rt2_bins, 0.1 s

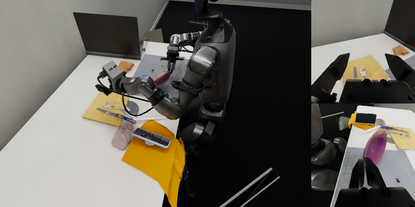R 172 -59 94, -19 84 -52, 97 23 3, 3. L 361 199 165, 91 -28 -31, -28 -96 6, 82. Camera -84 724 670, 28 -66 -69, -92 -39 0

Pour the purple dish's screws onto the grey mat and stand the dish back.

0 128 128 129 129 129 128 255 128 128 128 128 128 128 0
